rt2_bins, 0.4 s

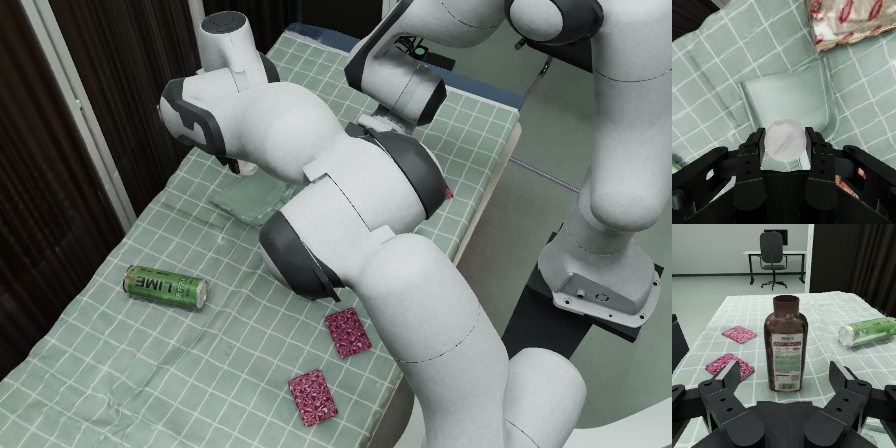R 416 -47 120, 3 95 -31, 100 -3 0, 85. L 626 -75 131, 0 1 -100, -42 -91 -1, 38. Camera 40 574 1183, 29 -48 -83, -86 -51 0

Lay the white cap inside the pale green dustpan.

0 128 128 128 128 128 128 0 129 127 114 128 128 128 230
